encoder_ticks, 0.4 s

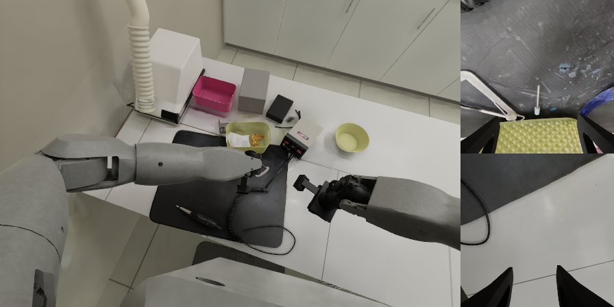R joints -63 -56 111 115 -61 -54 -7, 352 -166 142, 3 9 -100, 93 -38 0, 40. L joints 41 36 -89 -92 -69 -6 65, 471 90 50, 33 11 -94, -15 99 6, 70. Torso joints -136. Base. Head 14 66. Camera 145 72 878, 40 9 -91, 23 -97 1
1330,1415,3315,3359,1350,1430,1965,40,2515,2455,1031,1006,1264,1981,2783,70,-136,0,0,2048,2210,2796

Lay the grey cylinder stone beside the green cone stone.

1330,1415,3315,3359,1350,1430,1965,40,2515,2454,1031,1006,1264,1981,2781,69,-136,0,0,2048,2210,2796
